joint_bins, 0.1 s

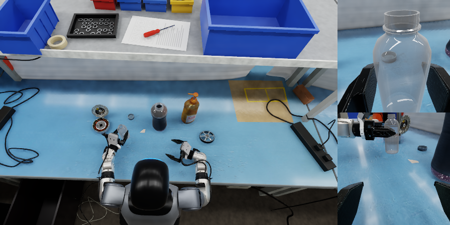R joints -17 -26 1 16 17 -7 69, 280 -67 70, 33 94 -9, 94 -33 0, 82. L joints -14 18 10 14 -18 -3 -25, 365 204 76, 96 -28 -7, -28 -96 1, 49. Camera -93 -47 1066, 51 0 -86, 4 -100 3

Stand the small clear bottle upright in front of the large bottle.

128 128 128 128 128 128 128 255 128 128 128 128 128 128 128 15
